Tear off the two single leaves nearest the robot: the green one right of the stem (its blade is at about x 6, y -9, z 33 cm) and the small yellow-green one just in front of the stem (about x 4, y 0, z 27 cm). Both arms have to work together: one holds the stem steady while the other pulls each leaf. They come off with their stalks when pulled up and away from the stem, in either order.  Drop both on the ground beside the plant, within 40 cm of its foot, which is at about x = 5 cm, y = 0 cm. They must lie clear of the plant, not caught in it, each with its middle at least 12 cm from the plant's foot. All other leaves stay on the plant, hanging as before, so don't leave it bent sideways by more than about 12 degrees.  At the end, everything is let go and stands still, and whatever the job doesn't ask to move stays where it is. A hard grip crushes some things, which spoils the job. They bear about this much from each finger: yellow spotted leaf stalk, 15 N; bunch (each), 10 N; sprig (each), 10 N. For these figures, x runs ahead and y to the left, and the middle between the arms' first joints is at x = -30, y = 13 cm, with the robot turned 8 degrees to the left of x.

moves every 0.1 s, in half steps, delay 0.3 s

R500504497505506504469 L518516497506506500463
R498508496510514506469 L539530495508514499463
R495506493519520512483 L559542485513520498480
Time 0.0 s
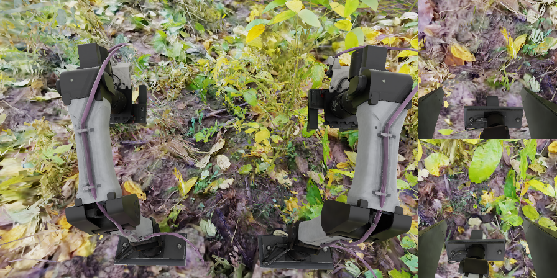C557 R579642352500589546600500498087 L442641358502588548600497500087

R493496486525526514500 L567540482518524497500
R493490483525526514500 L565536480518522497500
R491494486525526517500 L568538480515522495500
R492500488524526518500 L570544481514522493500
R492500488521524518500 L564544482514520493500
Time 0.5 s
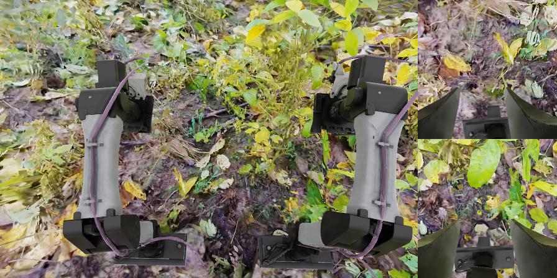C557 R579646351501586551599505489057 L450649358507584553599499489050

R491498489524524518500 L567544482515520492500
R489498491525524520500 L568544483515520492500
R491500489523522520500 L564544482512518492500
R491498489524522521500 L561546482512518492500
R492500491524522521500 L563546483514518491500
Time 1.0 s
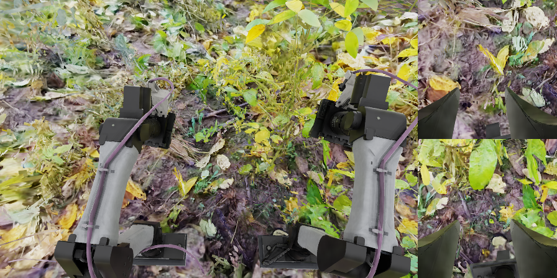C557 R578649349503578563595517474057 L466661355520576561595499469050

R492500491524520521500 L558544482512518492500
R491498492524520521500 L560546483511518491500
R491500495524520524500 L561548485512518489500
R491500495523518523500 L557546484511518491500
R491500495523518523500 L558548482511518491500
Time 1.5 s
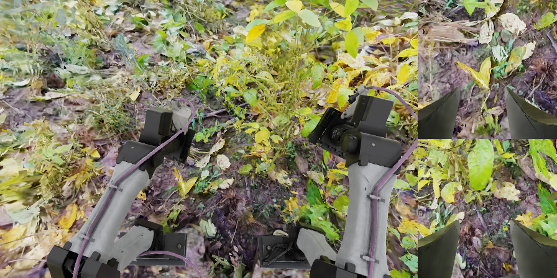C557 R577651348505568573588532464057 L480671353534569564589499454050

R490500496524518524500 L561548485511518491500
R493500496523518523500 L557548484509518492500
R493500496524516524500 L557550484508518491500
R493500499526516525500 L560552486509518489500
R491500498524516524500 L557556484505518491500
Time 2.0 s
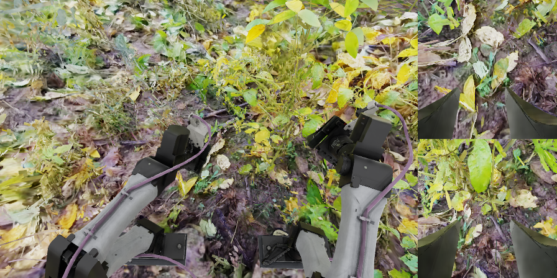C557 R576654347506558581578548459057 L493681351548560564580499440050

R490500499523514525500 L556560482504518493500
R494500500524514527500 L559560485505518491500
R496500502523514525500 L557558484505518491500
R493500502523512525500 L557562484504518493500
R493502502524512527500 L560562483502518491500
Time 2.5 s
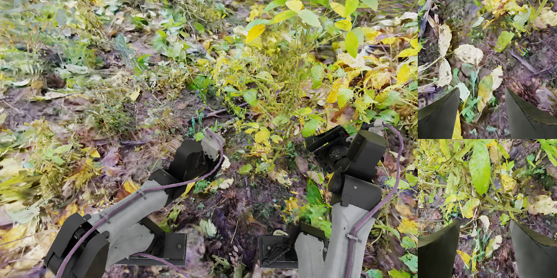C557 R576656347508547588567563460057 L505689350560550563572500431050

R494502500524512524500 L557560484501518493500
R494500500524510527500 L557562484501520493500
R496500505524510527500 L563560486504520490500
R496500505523510525500 L560560483502520491500
R495502503524508527500 L559564485499520492500
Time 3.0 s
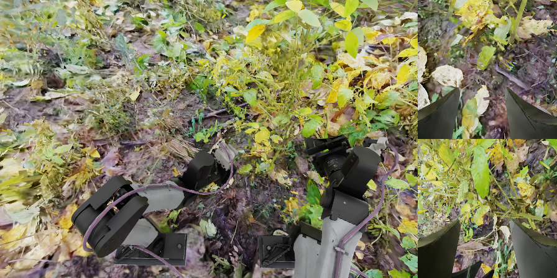C557 R575659348511533594552578466057 L520700350571538559563501422050

R496500505527508527500 L563556494501518490500
R496500505524508527500 L567548500502516489500
R498502509524508527500 L576534516505512486500
R498500511526506525500 L580526527506510484500
R499502510523506525500 L574526528506508484500
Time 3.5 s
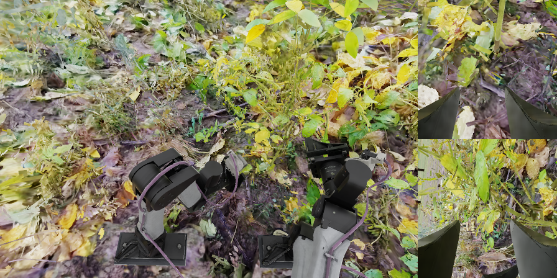C557 R575662349512520597537590477057 L531713350579531553555501417050

R500502516524506527500 L574524531506506484500
R501498523527506524500 L574522531505504486500
R504502525524506524500 L571518531505504486500
R505512518511504521500 L551506521502502489500
R507508525507504514500 L542504519501502490500
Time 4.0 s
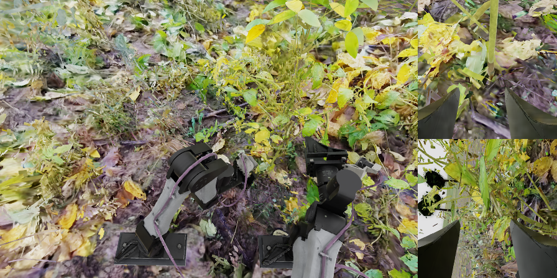C557 R575661353513502599525597495057 L545721357583522551552501415050

R506494532509502508500 L541500517502502491500
R508496536507502504500 L541502517501502493500
R508502531505502504500 L536502513500502494500
R506498524506502502500 L532502512
R504496520506502502500 L527504508
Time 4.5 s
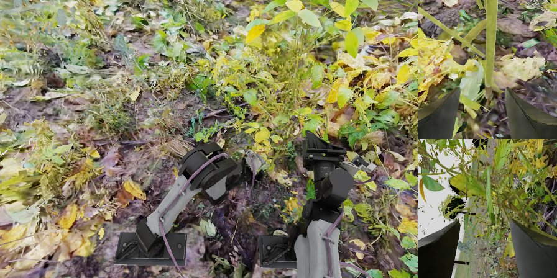C557 R576662360514495599517599503057 L554723361585516551551501414050

R501494517506502500500 L525504508498500496500
R501494517506502500500 L523506507
R501492517506502500500 L522506509
R502490515507502501500 L522506509498500496500
R502486510506502500500 L519502506
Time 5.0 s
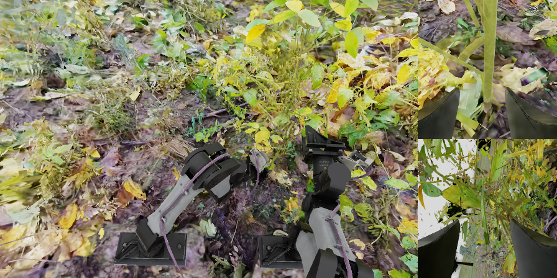C557 R577664364514494599515599504057 L558723364585515551551501414050

R502486504 L514502502
R500482503 L511500499
R500482503 L510500501
R500482503 L510500501
R499482502 L507500501
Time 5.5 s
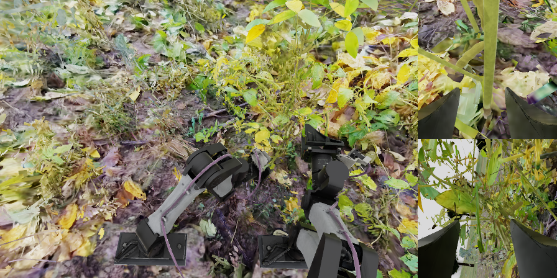C557 R577665366515493599515599504057 L559724364585514551551501414050

R499482502 L506500500
R500482503
R502484501
R500486503
R500486503
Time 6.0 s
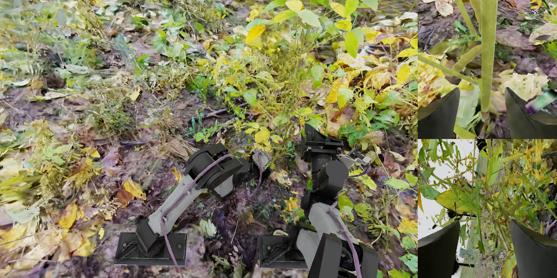C557 R577664366515493599515599505057 L560724364585514551551499414050

R500488500
R500492500
R500496500
hold
hold
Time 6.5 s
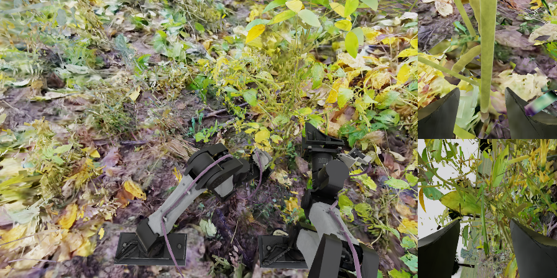C557 R577663366515492598515599506057 L560724364585514551551499414050

hold
hold
R500502500500500500466 L501498498503500500460
R500504500500500500466 L502496494503500500460
R502506501499500502481 L502496494503500500468
R500508500 L498498499502500501489
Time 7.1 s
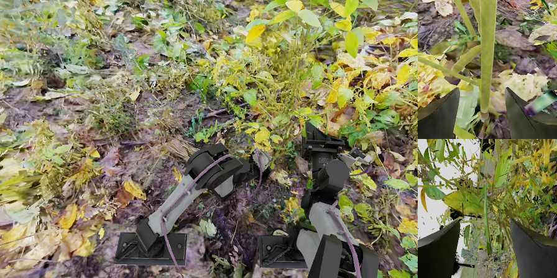C557 R577662366515491598515599507049 L560724364585514551551499414041

R500506500 L497498500500500500492
R500506500 L498498499498500499492
R500506500 L498498499498500499492
R500504500
hold
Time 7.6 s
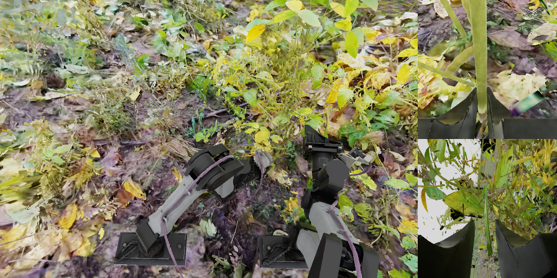C557 R577662366515491598515599507023 L561724364585513550551501414009

hold
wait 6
R500502500500500500483
R498502499500500500483
R500502500500500500492
R498500499
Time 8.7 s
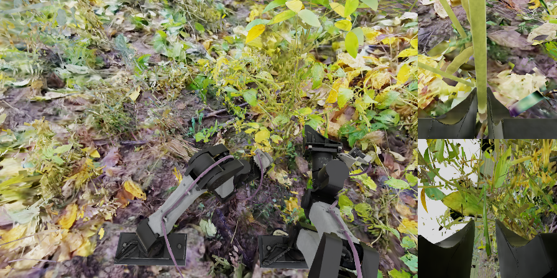C557 R577663366515491598515599507013 L561724364585513550551501414009

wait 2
R500498497
R500496497
R503490497
R505484497
R505476497
R505470497
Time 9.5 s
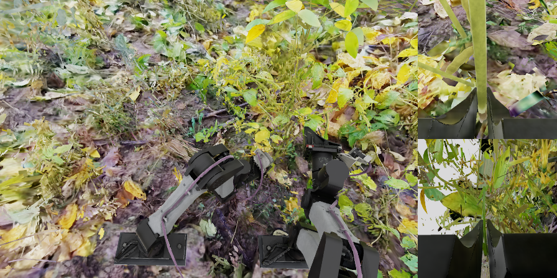C557 R577663366516492598515599506004 L561724364585513550551501414009

R507460492
R509452489505498497500
R510442482508500497500
R510440480505498497500
R508442475
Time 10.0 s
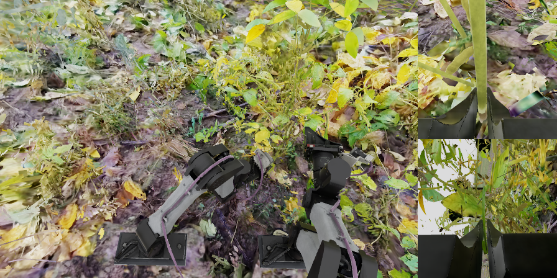C557 R578661365516494599514599504003 L561724364585513550551501414009

R505438470505498497500
R501448477508498497500
R501464490505498497500
R501478498
R503486500
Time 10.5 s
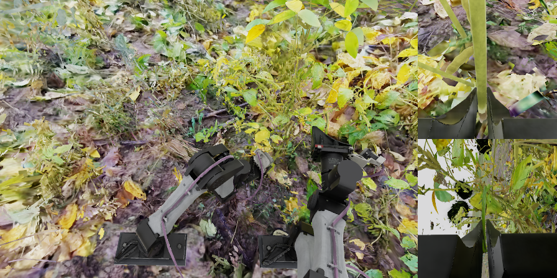C557 R580652360516491598515599507003 L561724364585513550551501414009

R504484501
R504482501
R503486500
R503494500
hold
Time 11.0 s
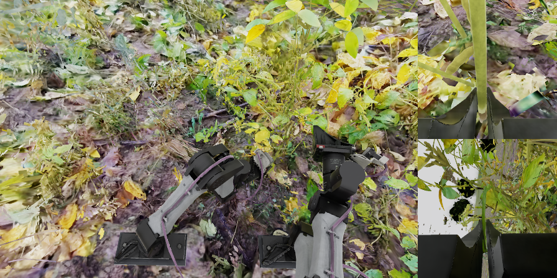C557 R579651360515491598515599507003 L561724364585513550551501414009

hold
R513510485493502502500
R528524468483504504500
R538534454476504503500
R533526447476500500500
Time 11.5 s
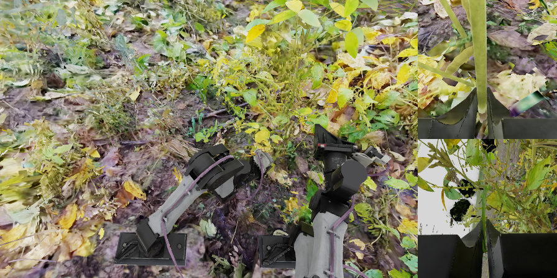C557 R580650359516492598515599506003 L561724364585513550551501414009

R522522453479496497500
R519532461477494499500
R520546465474492499500
R518544473476492497500
R521554482474492499500
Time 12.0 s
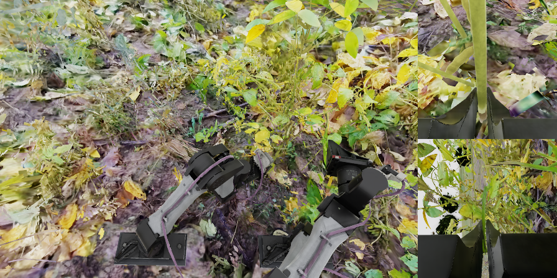C557 R592659348525514596506599484003 L561724364585513550551501414009

R524560484472492499500
R526560486473496497500
R529564488473496497500
R531568490472496499500
R532568491472498499500
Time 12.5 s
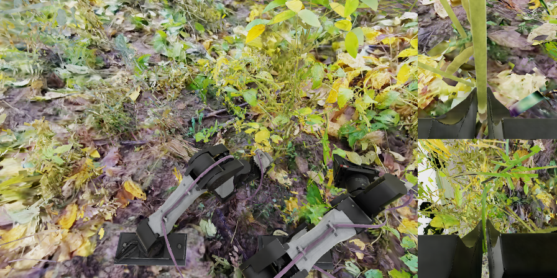C557 R597670344524533591499594466003 L561724364585513550551501414009

R534574492470500501500
R538578490467502501500
R539576492467504501500
R539580492467504501500
R539582492466504502500
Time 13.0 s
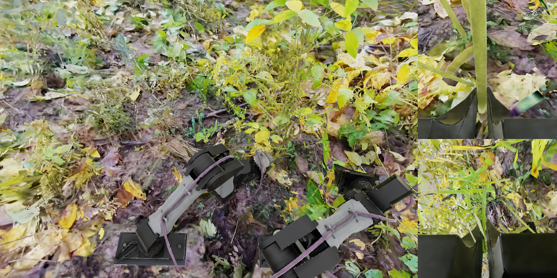C557 R604686342519553583493585447003 L561724364585513550551501414009

R539578495467504501500
R541580493467504501500
R539578495467502501500
R534578495469502502500
R521556497477500499500
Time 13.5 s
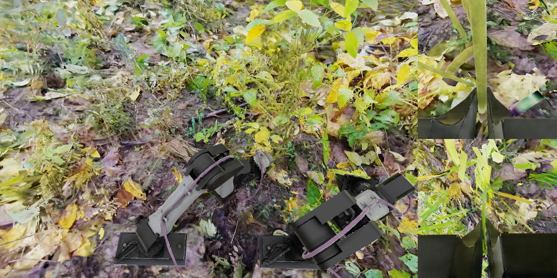C557 R611701340518570569485571431003 L561724364585513551551501414009

R518546497480500498500
R517542499482500500500
R516542500482498500500
R511540499484498500500
R508534499486498498500
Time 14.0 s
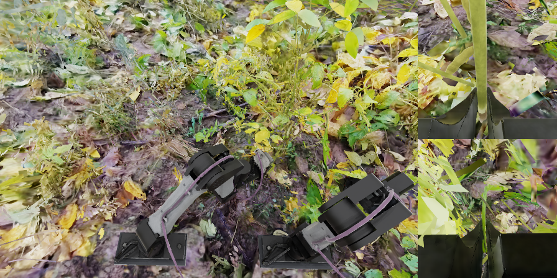C557 R616712340516580557480559422003 L561724364585513551551501414009

R507530498489498498500
R506528500489498498500
R506526500490498499500
R506526500490498499500
R503524500490496499500
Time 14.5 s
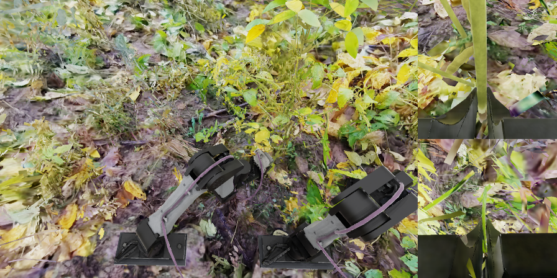C557 R619717339514584552478554418002 L561724364585513551551501414009

R500520500493496499500
R497516500494496498500
R494512500494496498500
R494512500496496499500
R494512500496496499500
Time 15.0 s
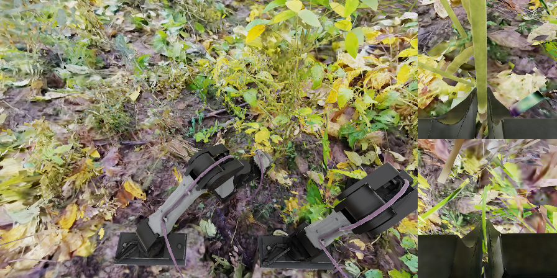C557 R620719339514586549477551417002 L561724364585513551551501414009

R493512499
R494510500
R496508499
R494506498
R497504497
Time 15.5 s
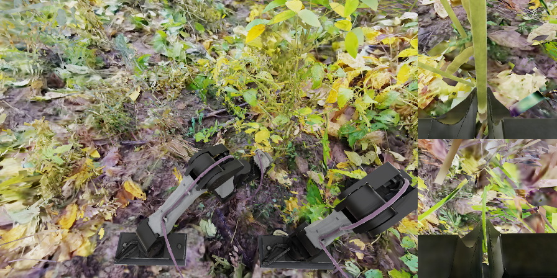C557 R620720340514586548478550416002 L561724364585513551551501414009

R496504499
R496504499
R496502499
R495502496
R495502496
R495502496
R497502497
R495502496
R497502497
R497502497500500500540
R498502499500500500540
R498500499500500500537
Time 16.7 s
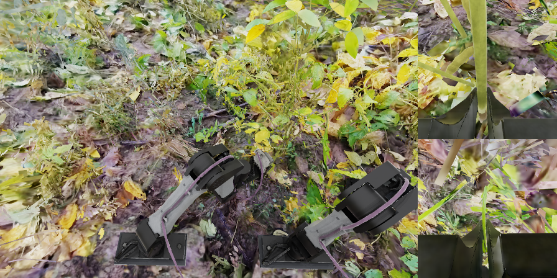C557 R620720340514587548479550416002 L561724364585513551551501414009

R500498500500500500515
R502498501500500500508
hold
hold
hold
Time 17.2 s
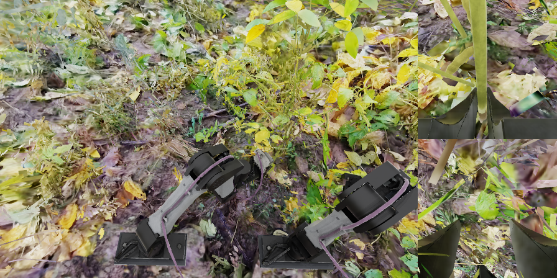C557 R619721339514587547479549415056 L561724364585513551551501414009

R484476500510500498500
R469452499518498497500
R446414501534498495500
R434384506545496497500
R421374505551494502500
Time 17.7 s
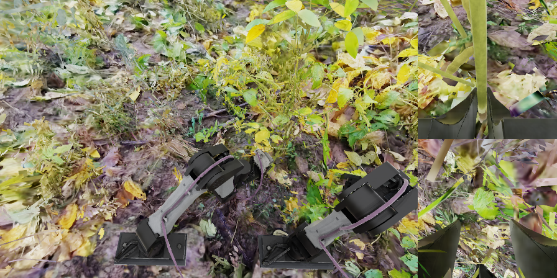C557 R618720339514587548480550416056 L561724364585513551551501414009

R420374507554494505500
R411378510556490509500
R404382512556488515500
R395390514555486519500
R389398514554484523500
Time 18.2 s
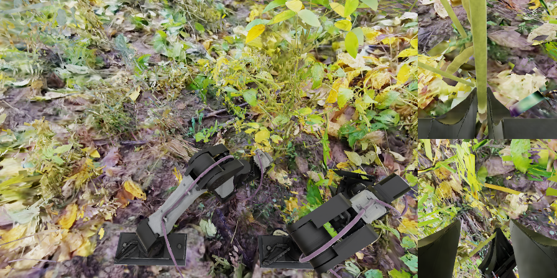C557 R604698338516570570485572432056 L561724364585513551551501414009

R392420517546484527500
R393442518537482530500
R401456519530482532500
R436472513522490527500
R439482515516490527500
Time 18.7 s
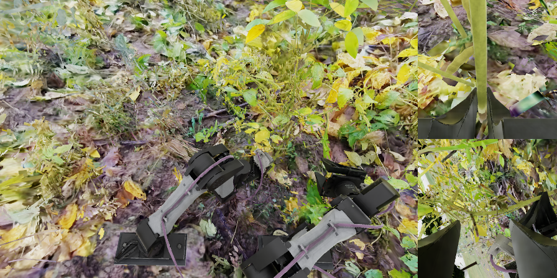C557 R583677341505540591488591460056 L561724364585513551551501414009

R431490521516490527500
R418492527516488527500
R449496519509498526500
R467504532504504525500
R466504548506506521500
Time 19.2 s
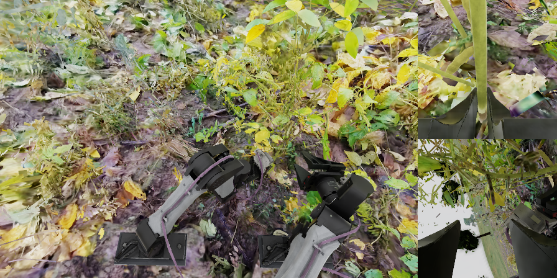C557 R565673345486524596484595473056 L561724364585513551551501414009

R457512555503502521500
R477522544496508520500
R499526544492514515500
R504520544494512510500
R503520542493510508500
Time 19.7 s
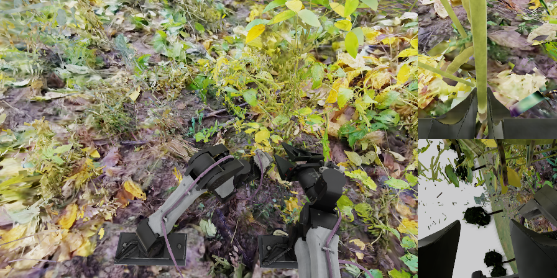C557 R554671352477516596477595479056 L561724364585513551551501414009

R504516535495508506500
R502504528497506503500
R502498525
R500490524
R499480526507502501500
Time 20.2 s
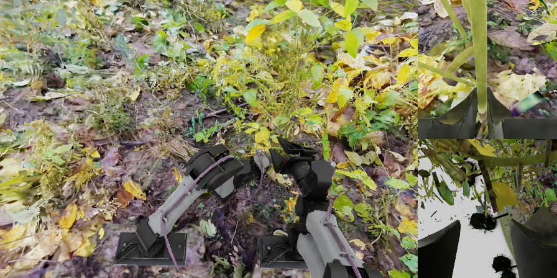C557 R553678360480520596472593475056 L561724364585513551551501414009

R499478526509502502500
R497476527507502501500
R499476523506502502500
R500476518506502502500
R501476514506502502500
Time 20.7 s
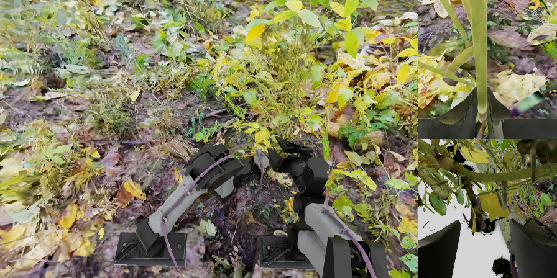C557 R553680364480521596472592474056 L561724364585513551551501414009

R501476511506502502500
R499476510507502501500
R499476510506500500500
R501478508
R502484507
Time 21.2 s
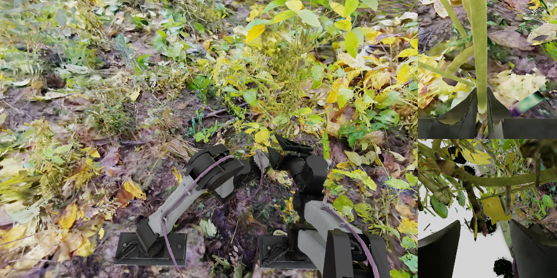C557 R553680365481521596471592474056 L561724364585513551551501414009

R500496503
hold
hold
R500500500500500500460
R500500500500500500460
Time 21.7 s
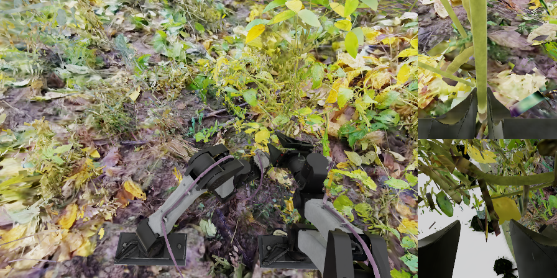C557 R553677366481519596471593476056 L561724364585513551551501414009

R500500500500500500468
R500500500500500500489
hold
hold
hold
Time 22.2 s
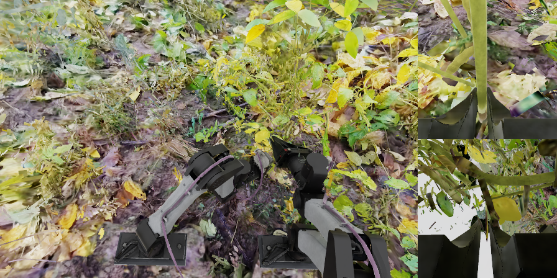C557 R553677366481519596471593476007 L561724364585513551551501414009

hold
R502494501
R500492500
R500486500
R500482500
R500474500
R499468502
R498460499507502501500
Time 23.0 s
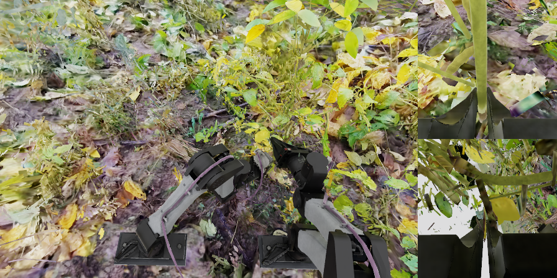C557 R553677366481520596471592474003 L561724364585513551551501414009

R497456497507502501500
R495464488
R493464483
R495460472
R496460465
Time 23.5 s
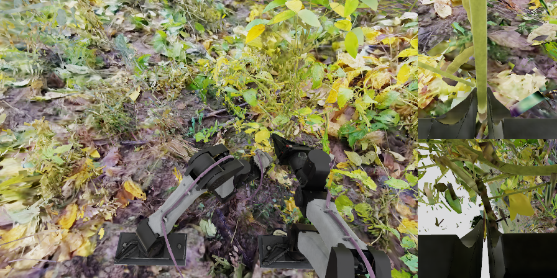C557 R553672366481519596471593476003 L561724364585513551551501414009

R498472475
R498482490
R498494499
hold
hold
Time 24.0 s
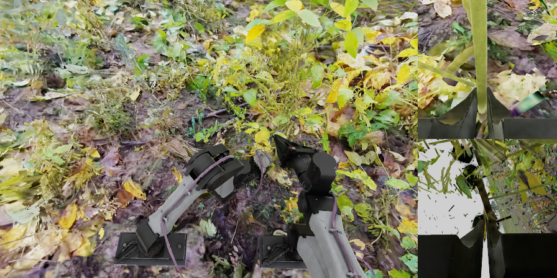C557 R552664360482516597471593479003 L561724364585513551551501414009

R498504499
hold
hold
hold
R522500487496502499500 L498500499500500500537
R544500475493504496500 L498500499500500500537
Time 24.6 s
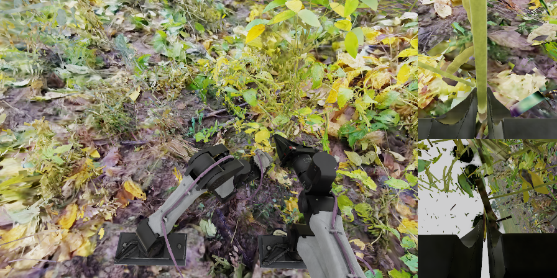C557 R552664360482517597471593478003 L561724364585513551551501414009

R563498465492506493500 L500500503503500503526
R563492459495502490500 L500500506508500507500
R553496458494498489500 L500498506509502505500
R540516461485496487500 L493496499508502507500
R535534464479494487500 L486492495508502507500
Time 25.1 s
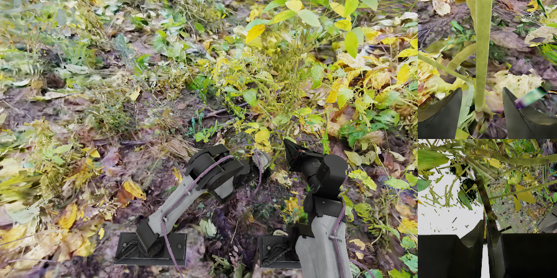C557 R564667356491526596468590472003 L561724363585513551552496414045

R524530473483492485500 L485490492505502504500
R524542479481494486500 L481476488503502503500
R525554477475494486500 L474466485503502503500
R523544483479496487500 L478468489
R524550484477498487500 L475470489
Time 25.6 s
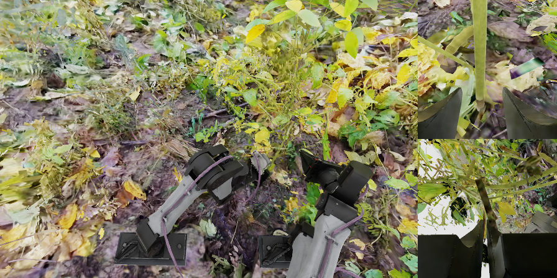C557 R573673349496541591468586460003 L558726361585516550551498414045

R527558481471500488500 L468474485503502503500
R526550486477500490500 L474474490
R530558484472502489500 L474466490504502501500
R533566481468504488500 L468470488
R527554484474504490500 L474476490
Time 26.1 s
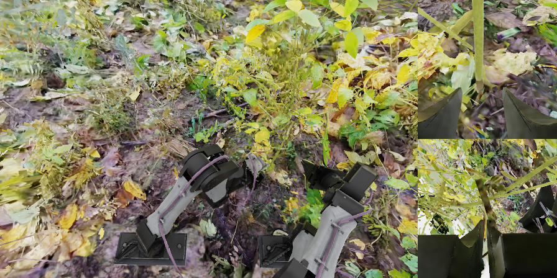C557 R578685345497560580470576442003 L551723357584520550552499414045

R531562482470504492500 L489480498
R534570479464506492500 L499482502
R529556483473504492500 L500480503
R528562480470504492500 L500480503
R531568480466504494500 L502480504
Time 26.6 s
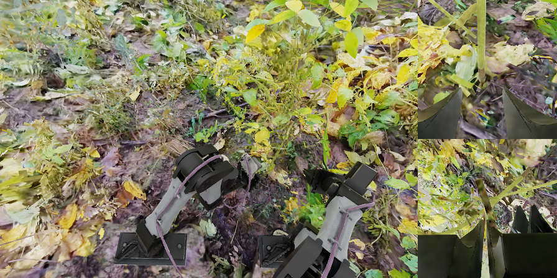C557 R582696342499574567470564429003 L547721355584521550552499414045

R529558483471504493500 L502486504
R529556483473504492500 L500492503
R530550487475504492500
R529556483473504495500
R520538486480502496500
